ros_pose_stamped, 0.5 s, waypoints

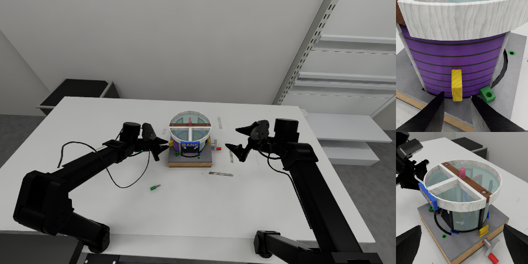R 325 -176 254, 51 77 -38, 83 -55 0, 87. L 376 106 117, 42 -75 -50, -87 -49 -1, 27. Camera -59 -33 739, 64 -1 -77, 2 -100 3
right_pose: {position: {x: 0.3250, y: -0.1762, z: 0.2542}, orientation: {x: -0.733, y: -0.393, z: -0.489, w: 0.264}}
right_gripper: {position: 0.0870}
left_pose: {position: {x: 0.3761, y: 0.1055, z: 0.1166}, orientation: {x: 0.746, y: -0.440, z: 0.432, w: 0.251}}
left_gripper: {position: 0.0270}

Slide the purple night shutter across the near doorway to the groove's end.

right_pose: {position: {x: 0.3249, y: -0.1759, z: 0.2544}, orientation: {x: -0.732, y: -0.393, z: -0.490, w: 0.263}}
right_gripper: {position: 0.0876}
left_pose: {position: {x: 0.3857, y: 0.0896, z: 0.1071}, orientation: {x: 0.745, y: -0.439, z: 0.435, w: 0.250}}
left_gripper: {position: 0.0264}
